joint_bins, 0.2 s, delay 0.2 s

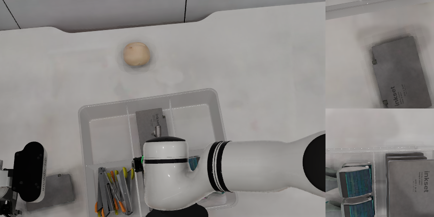R joints 98 114 12 54 83 -54 -276, 343 48 75, 22 2 -98, -5 100 1, 59. L joints -42 -73 153 67 -84 -52 69, 312 338 28, 0 0 -100, -100 8 1, 62. Camera 162 54 939, 32 -3 -95, -10 -99 0

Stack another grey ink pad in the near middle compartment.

127 130 128 123 128 129 125 255 128 129 129 136 133 127 103 255
